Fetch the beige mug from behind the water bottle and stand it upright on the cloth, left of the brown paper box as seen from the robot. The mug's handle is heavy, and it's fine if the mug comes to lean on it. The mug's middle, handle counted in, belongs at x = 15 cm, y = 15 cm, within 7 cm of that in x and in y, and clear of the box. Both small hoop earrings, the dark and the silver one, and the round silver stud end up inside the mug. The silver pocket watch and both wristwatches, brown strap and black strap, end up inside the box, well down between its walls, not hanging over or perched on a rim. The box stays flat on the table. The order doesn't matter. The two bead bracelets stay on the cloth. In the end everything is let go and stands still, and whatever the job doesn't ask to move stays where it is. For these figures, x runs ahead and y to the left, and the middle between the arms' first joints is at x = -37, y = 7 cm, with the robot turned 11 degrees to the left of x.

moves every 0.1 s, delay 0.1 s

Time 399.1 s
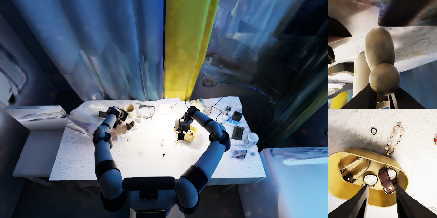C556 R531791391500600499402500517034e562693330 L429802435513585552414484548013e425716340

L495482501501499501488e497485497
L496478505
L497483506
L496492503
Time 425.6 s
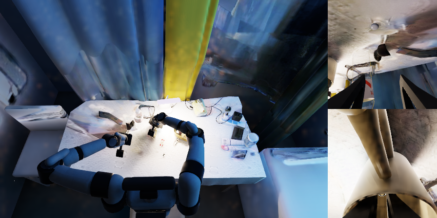C556 R491806413507597525410496542011e539710343 L438778376491584553402482512044e391686298

R496500502
R496499503
R497499503
R497499502
R498500501
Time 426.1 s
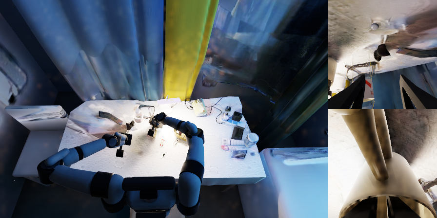C556 R490806413506597525409495542011e538711343 L438778376491584553402482512044e391686298

hold
hold
hold
hold
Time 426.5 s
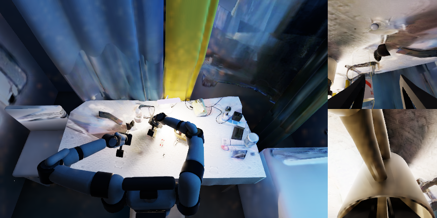C556 R490806414506596526409495541011e538711343 L438778376491584553402482512044e391686298

hold
R500500501501500500514
R500500500501500500506
hold
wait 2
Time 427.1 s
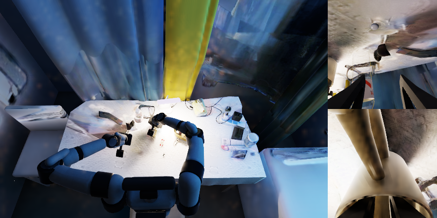C556 R490806414506596526409494541017e538711343 L438778376491584553402482512044e391686298

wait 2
R500493498
R499485495
R501476490
R505472487498501499500
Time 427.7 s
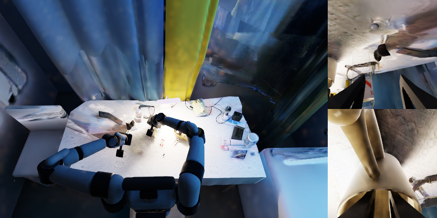C556 R487803412504596527409493540017e540708343 L438778376491584553402482512044e391686298

R508474480497500499500
R510477475496499499500
R512486469495499499500
R514491468495499500500
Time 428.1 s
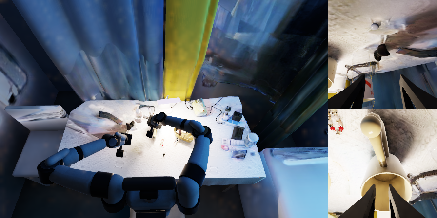C556 R488793403503597524408494538017e546700340 L438778376491584553402482512044e391686298

R514497466495499500500
R513499466495500500500
R512500466495499500509
R511499466496499500509
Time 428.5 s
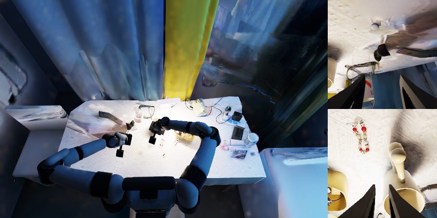C556 R492792389503598517407497536018e553694335 L438778376491584553402482512044e391686298

R511499466496499501506
R510499466495499501500
R511501467495499501500
R511503467496499501500
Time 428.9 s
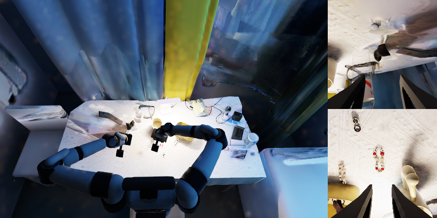C556 R496792375502599512405498533024e558690331 L438778376491584553402482512044e391686298

R510509467495499500500
R509514470495499500500
R507520478496499501500
R506522484497499501500
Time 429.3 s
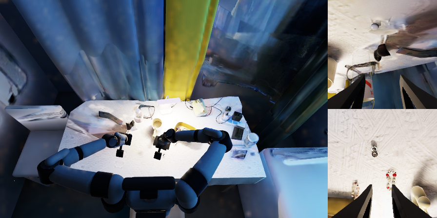C556 R499796363501600505405499530024e562690328 L438778376491584553402482512044e391686298

R504520488497499500500
R503511495
R502510499
R501512499499499500500
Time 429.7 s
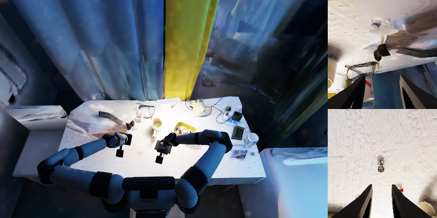C556 R500801359500600502405499530024e562693329 L438778376491584553402482512044e391686298

R501514498
R502511498
R500508498499499500500
R501508498
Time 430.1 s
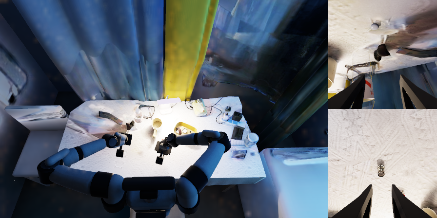C556 R500805358500600502404500529024e562695330 L438778376491584553402482512044e391686298

R501507500499499500500
R501507498
R501507499
R501506499
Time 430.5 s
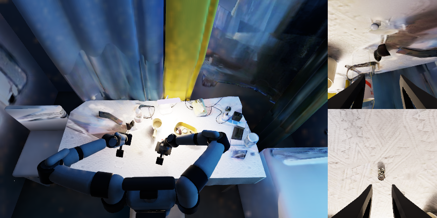C556 R501808358500600501404500529024e562697330 L438778376491584553402482512044e391686298

R501504499
R501502499
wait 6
R500507499
R500513499
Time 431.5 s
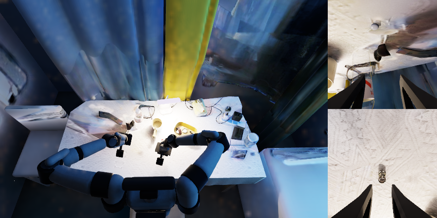C556 R501809358500600501404500528024e561698331 L438778376491584553402482512044e391686298

R500517497
R499517497
R499514499
R499511499
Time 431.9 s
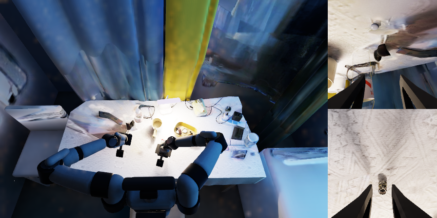C556 R501815357500600500404500528024e560702332 L438778376491584553402482512044e391686298

R500506501
R499504500
R500502500499500500482
R500500500499500500482
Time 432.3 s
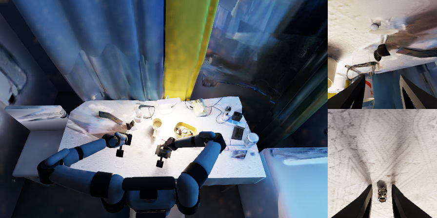C556 R501818357500600500404500528020e560704333 L438778376491584553402482512044e391686298

R500499501500500500492
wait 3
R500495500
R500492500
R500486500
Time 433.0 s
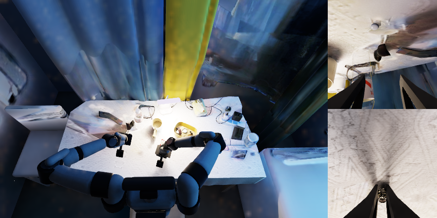C556 R500817357500600500404500527010e560704333 L438778376491584553402482512044e391686298

R502483499
R502488500
R501494501
hold
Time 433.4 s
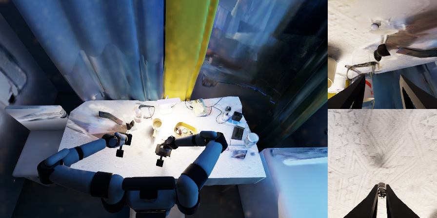C556 R500813357500600501404500527010e560700332 L438778376491584553402482512044e391686298

hold
hold
hold
hold
hold
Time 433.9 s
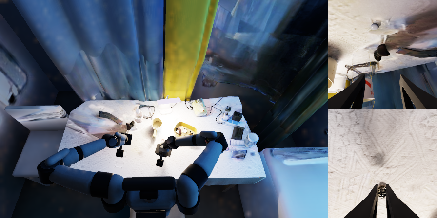C556 R501813357500600500404500527010e561700332 L438778376491584553402482512044e391686298

hold
R500493500
R500486501
R499475506
R499469510
R498467517503502499500
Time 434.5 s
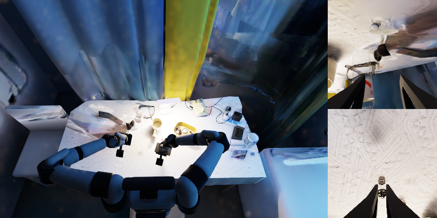C556 R500806357500600499404500527010e562696330 L438778376491584553402482512044e391686298

R498470521505503499491
R496477528506503499491
R495483532506503499491
R494491537506503499491
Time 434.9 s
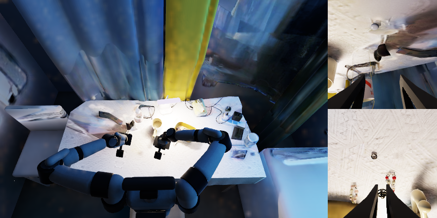C556 R498795366501600504405499530010e561691329 L438778376491584553402482512044e391686298

R492497537505503499491
R491500536505503499491
R491503534505502499491
R490502534505502499491
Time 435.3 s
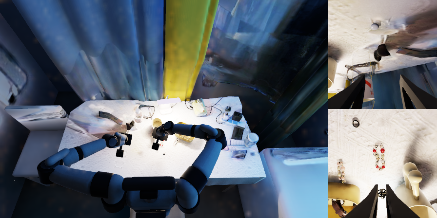C556 R496793381502599512406498535010e557693333 L438778376491584553402482512044e391686298

R491501537505502499491
R491501537506502499491
R491502536506502498491
R490504534505502498491
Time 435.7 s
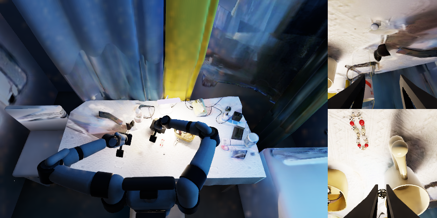C556 R493793396504598519408496539010e551697337 L438778376491584553402482512044e391686298

R489505535505502499491
R493505520503500499491
R495512513502500499491
R497517514503500499491
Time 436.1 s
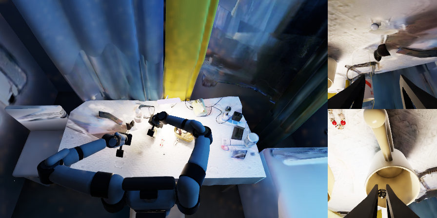C556 R490794407505597524409495542010e545702341 L438778376491584553402482512044e391686298

R497518516503500500491
R496510509
R495508506
R497510506
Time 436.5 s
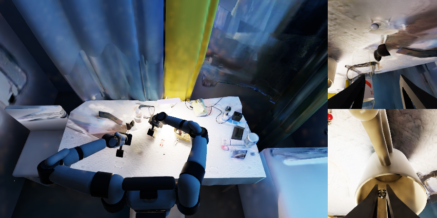C556 R490800411506597525410495543010e542707342 L438778376491584553402482512044e391686298

R498511506
R499511503
R497507504
R496505504
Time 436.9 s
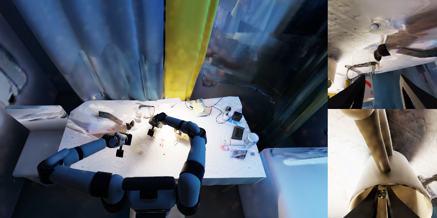C556 R491804412506597525410495542010e541709343 L438778376491584553402482512044e391686298

R497505504
R498506504
R498506504
R497504503
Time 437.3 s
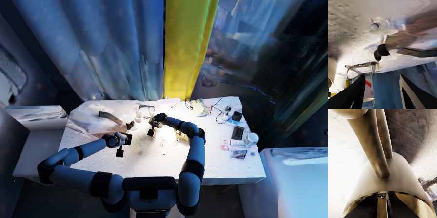C556 R491806413506597525410495542010e540711343 L438778376491584553402482512044e391686298

R497502502
R497500502
R498500502
R498500502
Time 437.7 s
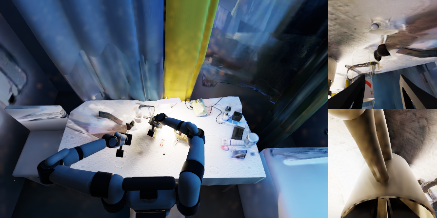C556 R490806413506597525410495542010e539711343 L438778376491584553402482512044e391686298

R498500501
hold
hold
hold
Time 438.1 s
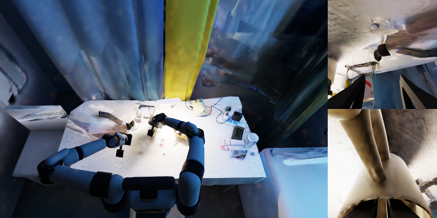C556 R490806413506596526409494541010e539711343 L438778376491584553402482512044e391686298

hold
R501501501500500500514
R501501501500500500507
R500500500500500500505
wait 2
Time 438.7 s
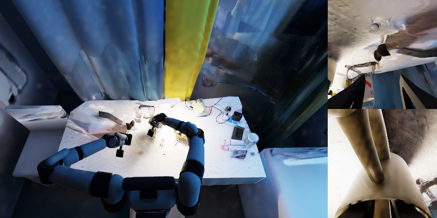C556 R490807414506596526409494542017e539711343 L438778376491584553402482512044e391686298

hold
R500492498
R499485495
R499477489
